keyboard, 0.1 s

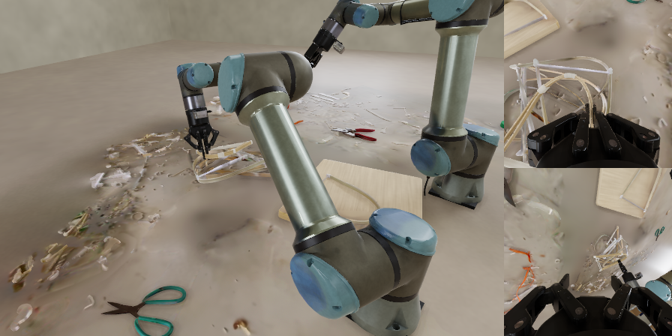R 205 281 1316, -55 82 -16, -32 -39 -86, 87. L -171 520 1038, 17 94 -30, -93 5 -36, 8. Camera 594, 0 48 88, 100 0 0

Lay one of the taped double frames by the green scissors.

L> r5 x7
